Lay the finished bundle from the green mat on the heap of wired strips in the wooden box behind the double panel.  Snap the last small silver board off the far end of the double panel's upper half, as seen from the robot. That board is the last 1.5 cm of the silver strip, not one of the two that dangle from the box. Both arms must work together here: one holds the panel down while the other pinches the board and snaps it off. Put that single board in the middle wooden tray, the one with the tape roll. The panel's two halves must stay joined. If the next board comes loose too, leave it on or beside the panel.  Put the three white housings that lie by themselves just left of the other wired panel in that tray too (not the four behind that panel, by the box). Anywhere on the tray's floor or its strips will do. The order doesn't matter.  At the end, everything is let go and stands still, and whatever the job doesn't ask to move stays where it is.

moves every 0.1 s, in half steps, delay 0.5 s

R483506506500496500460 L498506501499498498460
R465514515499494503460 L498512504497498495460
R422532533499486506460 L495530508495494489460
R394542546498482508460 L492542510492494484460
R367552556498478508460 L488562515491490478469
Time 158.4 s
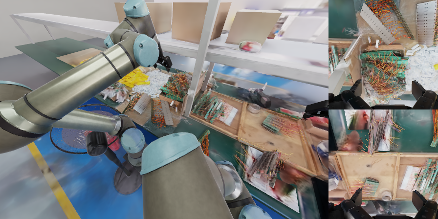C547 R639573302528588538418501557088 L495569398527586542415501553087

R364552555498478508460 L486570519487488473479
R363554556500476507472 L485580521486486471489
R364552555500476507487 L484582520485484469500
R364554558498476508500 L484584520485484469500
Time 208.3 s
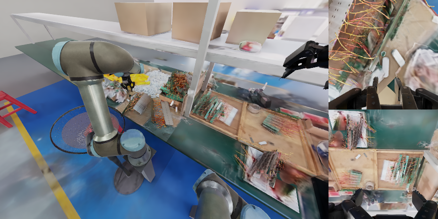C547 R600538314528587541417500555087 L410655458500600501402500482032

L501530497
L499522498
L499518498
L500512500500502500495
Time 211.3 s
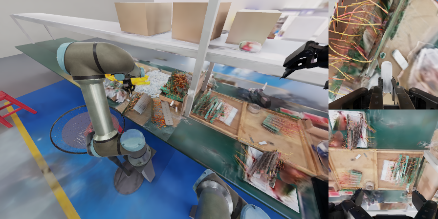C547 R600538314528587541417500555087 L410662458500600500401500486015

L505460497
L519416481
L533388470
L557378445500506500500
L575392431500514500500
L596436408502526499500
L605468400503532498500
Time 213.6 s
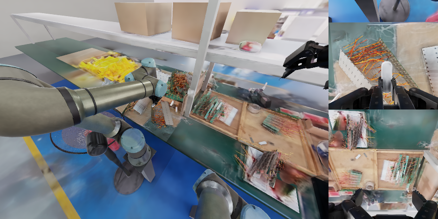C547 R600538314528587541417500555087 L482634390506600504419502558015

L641516435502524499500
L644516440502524499500
L645518448502522499500
L647518452502520499500
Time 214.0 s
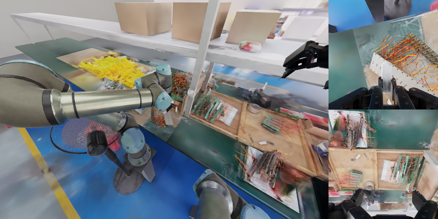C547 R600538314528587541417500555087 L505635374508600504433502574015

L651520461502518499500
L651522466502516499500
L652524475502514499500
L651526477500512500500
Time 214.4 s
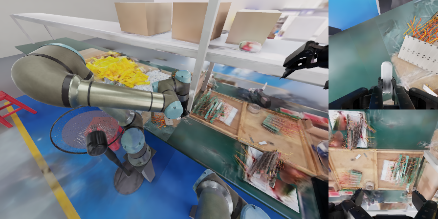C547 R600538314528587541417500555087 L531638362510599504445502584015

L652528482500512500500
L651528480500512500500
L653528479502512499500
L654526481502512499500
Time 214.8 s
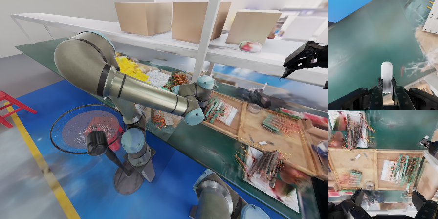C547 R600538314528587541417500555087 L558641355511599504455502589015

L652528482500512500500
L652528482500512500500
L651528480500512500500
L651528480503512501500
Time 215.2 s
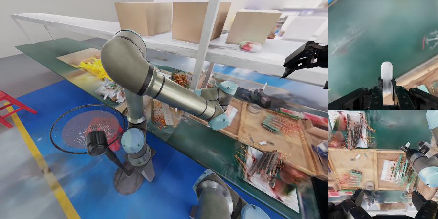C547 R600538314528587541417500555087 L585646352512599503462501592015

L652528482503510501500
L652530482501510502500
L652530482500512500500
L649532481500512500500
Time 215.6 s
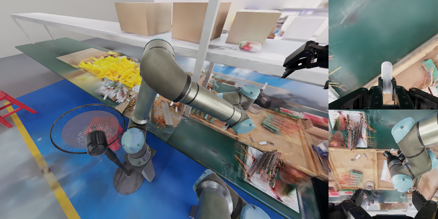C547 R600538314528587541417500555087 L613650348513599503469501595015

L631538483500510500500
L615542487
L593550491
L587552492
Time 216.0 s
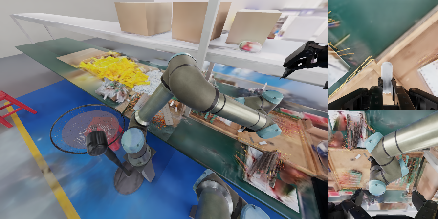C547 R600538314528587541417500555087 L641654345513599503475500597015

L561552495
L540546496
L512536497
L505530497
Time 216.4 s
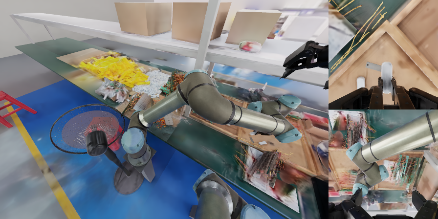C547 R600538314528587541417500555087 L665660343513599503480500598015

L499518498500500500517
L499514498500500500517
L499508498500500500517
L499506498500500500505
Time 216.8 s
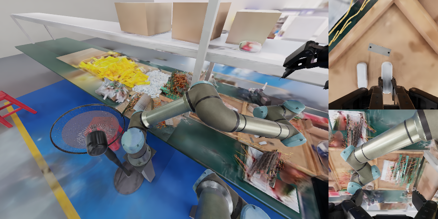C547 R600538314528587541417500555087 L675668343513599503480500598015

L499504498
L498504497
hold
hold
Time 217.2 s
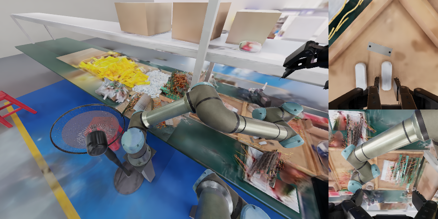C547 R600538314528587541417500555087 L676671342514599503480500598030

hold
hold
L491482501
L484464501
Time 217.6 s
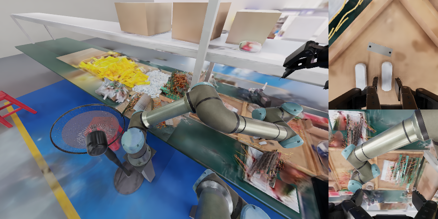C547 R600538314528587541417500555087 L675671342514599503480500598033

L453434501
L433418502500502500500
L391426507500506500500
L370444511500508500500
L347464516501508502500
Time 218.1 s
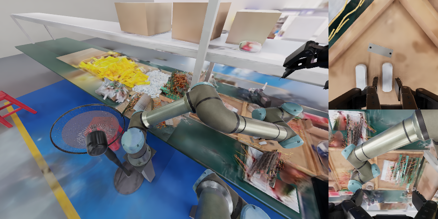C547 R600538314528587541417500555087 L675670342513599503480500598033

L347468516501506502500
L345472517500508500500
L345472517500508500500
L347472516500508500500
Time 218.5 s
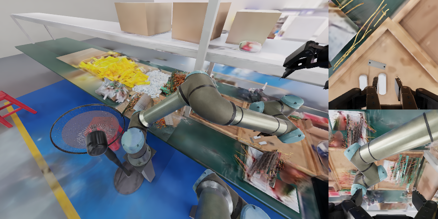C547 R600538314528587541417500555087 L660658343513599502482500598033

L347470516500506500500
L347472516500506500500
L345472517500508500500
L347474516501508502500
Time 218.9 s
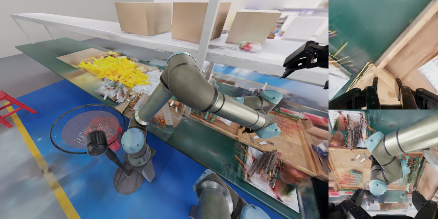C547 R600538314528587541417500555087 L632653345512599502487500599033

L347472516500508500500
L347472516500506500500
L345474517500508500500
L345476520501508502500
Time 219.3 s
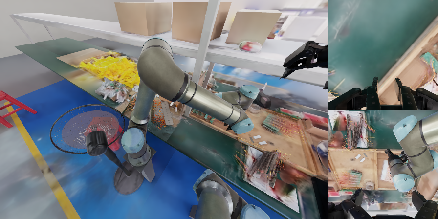C547 R600538314528587541417500555087 L604648348512599502491499600033

L346476522501510502500
L347478528501510502500
L347478531501512502500
L348482540499514503500
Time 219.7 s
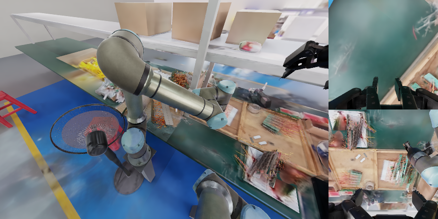C547 R600538314528587541417500555087 L576643351512599501496499600033

L350482543499516503500
L352486551499518503500
L353486553501518502500
L353490560501520502500
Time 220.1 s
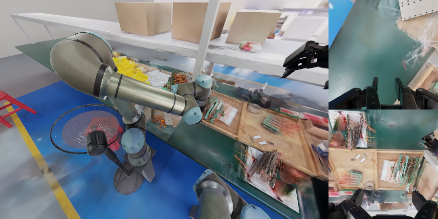C547 R600538314528587541417500555087 L548639355511599501502498600033

L355490563501520502500
L360494570499524503500
L363494575499524503500
L367494582502526503500
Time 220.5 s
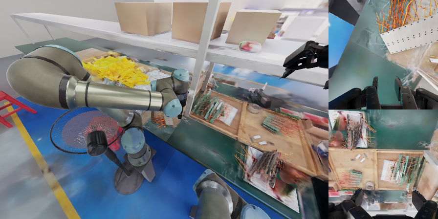C547 R600538314528587541417500555087 L521636363509600500512499599033

L368496586502526503500
L370498590502528503500
L372500593500530504500
L373500595502530503500
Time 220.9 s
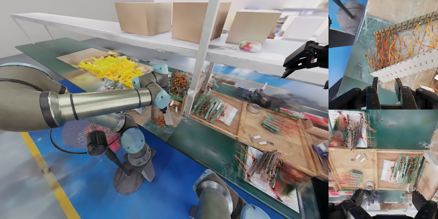C547 R600538314528587541417500555087 L495635375508600499526499597033

L373500595500530504500
L373500595502528503500
L373500595500528504500
L374504596502528503500
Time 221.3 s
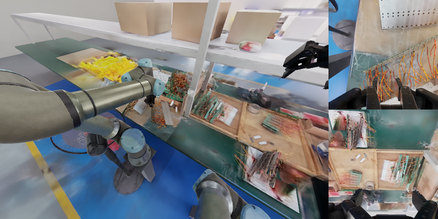C547 R600538314528587541417500555087 L471635390505600499542498591033

L374506596502528503500
L382522594501522502500
L387532591501518502500
L399550588499512503500
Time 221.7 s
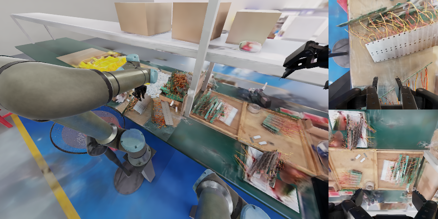C547 R600538314528587541417500555087 L448635407503600499558499582033

L406558583501508502500
L421566576
L428564569
L451548550
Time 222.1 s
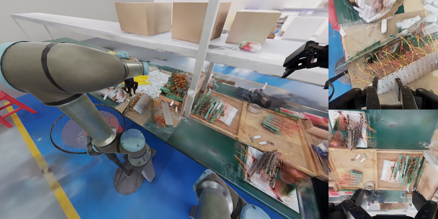C547 R600538314528587541417500555087 L426637424501600500570500571033

L465532534
L485514514
L493506507
hold
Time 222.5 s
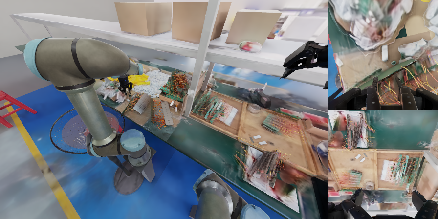C547 R600538314528587541417500555087 L410648439500600500573500568033

hold
L498518501
L498540501500498500500
L498574501500494500500
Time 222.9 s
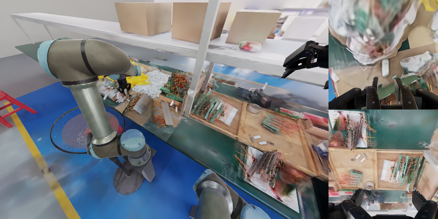C547 R600538314528587541417500555087 L405654445500600500573500568033

L497594502500490500500
L497584502500492500500
L498560501
L500536500
L499530498
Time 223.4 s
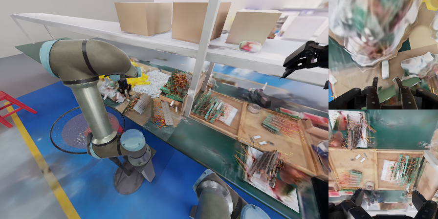C547 R600538314528587541417500555087 L405658445500600500573500569033

L499522498
L499516498
L499510498500498500495
L499506498498498501495
